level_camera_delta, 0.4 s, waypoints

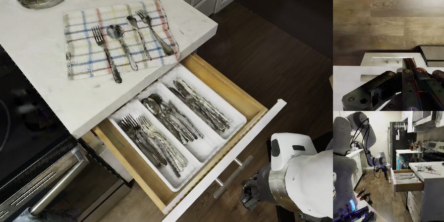R 201 552 76, -10 99 12, -73 1 -68, 0. Camera 429, 0 89 45, 100 0 0

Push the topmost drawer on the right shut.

R499516496500500502501
